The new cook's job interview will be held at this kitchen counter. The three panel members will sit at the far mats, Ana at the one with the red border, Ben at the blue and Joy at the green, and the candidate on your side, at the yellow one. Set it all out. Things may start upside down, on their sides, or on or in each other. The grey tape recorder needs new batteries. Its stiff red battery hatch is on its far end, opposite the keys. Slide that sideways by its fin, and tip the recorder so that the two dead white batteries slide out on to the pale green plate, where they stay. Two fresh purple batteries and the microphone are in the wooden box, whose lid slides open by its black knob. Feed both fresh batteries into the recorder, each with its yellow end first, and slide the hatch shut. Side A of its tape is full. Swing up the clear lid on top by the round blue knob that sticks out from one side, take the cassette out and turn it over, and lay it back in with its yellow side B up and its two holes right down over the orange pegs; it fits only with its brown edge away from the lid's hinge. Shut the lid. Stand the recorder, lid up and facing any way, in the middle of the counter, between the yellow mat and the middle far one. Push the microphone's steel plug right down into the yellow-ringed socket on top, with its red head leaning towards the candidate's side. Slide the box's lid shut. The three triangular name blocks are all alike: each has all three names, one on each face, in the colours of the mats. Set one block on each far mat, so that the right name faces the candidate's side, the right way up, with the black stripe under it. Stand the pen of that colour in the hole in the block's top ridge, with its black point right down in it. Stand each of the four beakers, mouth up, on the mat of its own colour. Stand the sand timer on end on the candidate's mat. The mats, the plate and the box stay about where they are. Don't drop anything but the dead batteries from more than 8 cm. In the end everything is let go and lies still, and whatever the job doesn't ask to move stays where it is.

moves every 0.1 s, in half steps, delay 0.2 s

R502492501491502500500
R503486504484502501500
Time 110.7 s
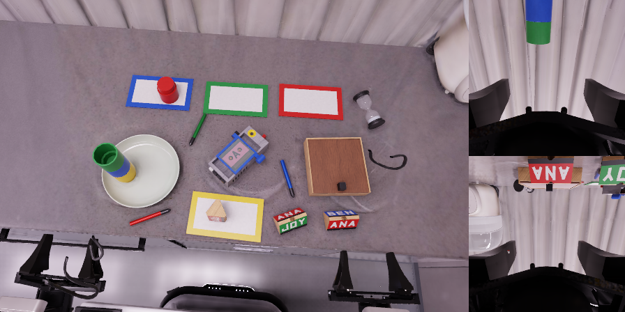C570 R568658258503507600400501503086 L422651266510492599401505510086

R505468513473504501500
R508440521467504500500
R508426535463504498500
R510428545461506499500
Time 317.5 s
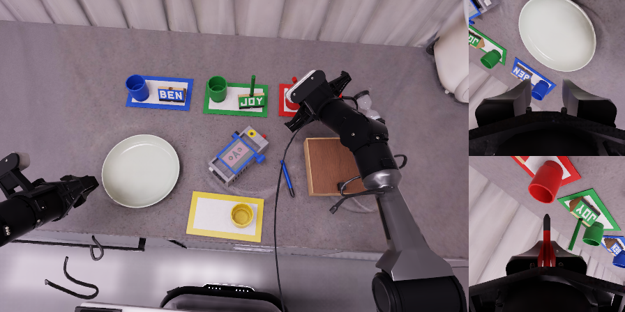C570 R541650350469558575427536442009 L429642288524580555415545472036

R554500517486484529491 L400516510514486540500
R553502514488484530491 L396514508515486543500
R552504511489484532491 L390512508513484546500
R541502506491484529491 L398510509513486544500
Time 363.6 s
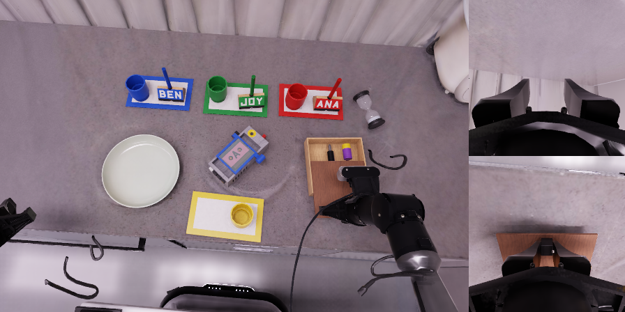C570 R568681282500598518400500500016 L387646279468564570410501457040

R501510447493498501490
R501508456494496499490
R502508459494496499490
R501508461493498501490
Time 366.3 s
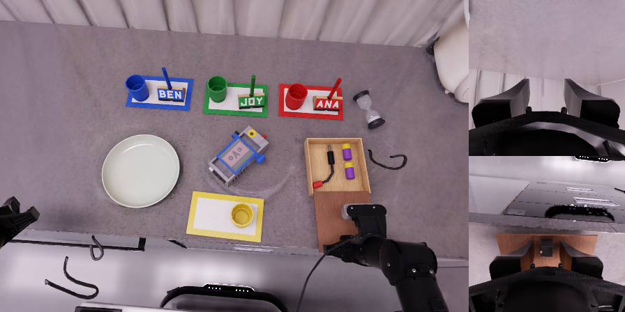C570 R568681263499599517400500499036 L390646280469564570409501459040

L568512530507522499500
L572512530507524499500
L580512531509526500500
L564512524507522499500
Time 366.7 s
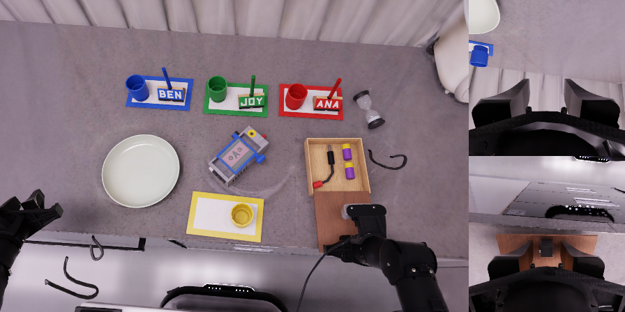C570 R568681263499599517400500498037 L401647285479562576405504470040

R499488493497502501500 L564514524506522501500
R498478486496500500500 L572514525506524501500
R499468479493500501500 L584514529506528501500
R499466484 L567512523504522500500
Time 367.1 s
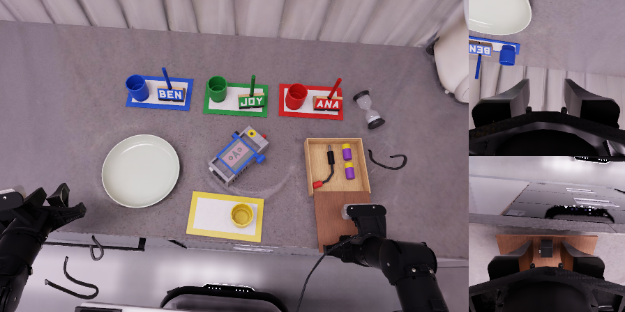C570 R568681263499599516400500499037 L413648289490558580402506483040

R503460495504502500500 L567512523504522502500
R505456504512506499500 L572514521504524502500
R506450510516508499500 L582514523506526501500
R506458510514506498500 L567512518506522501500
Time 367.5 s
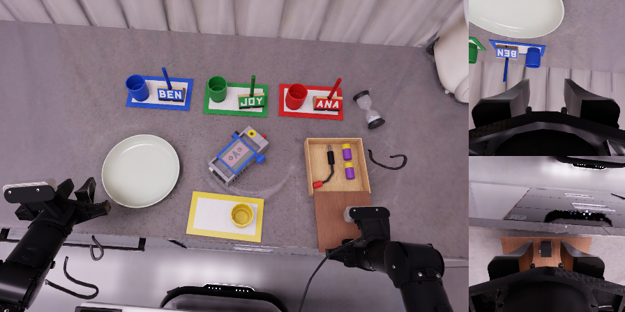C570 R568677261499599514400499499037 L425650294501558582400506497040

R515458510517508497500 L567512516505522503509
R524456509522512495500 L575512515505524503509
R531450510528514493500 L584514518505528503505
R526456510525512494500 L568508515504524500500
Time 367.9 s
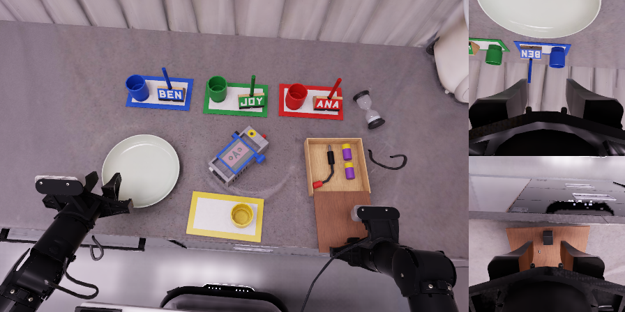C570 R569672261500598521400499504037 L437652297511556582401507509046

R533456514526512492500 L571504514506524501508
R541456517528514491500 L577500514507526499508
R546450520533516491500 L587498517507528499500
R537458520528512491500 L565494513507522499500
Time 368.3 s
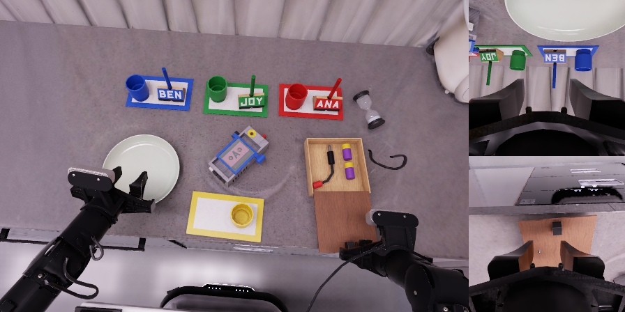C570 R573667261504595531401500511037 L448655300522555580403506523054

R540460519527512490500 L566494514509522500507
R543458521529514490500 L573494515510524498507
R551452520532516489500 L585496516510528498500
R537460520527510490500 L562490509509520495500
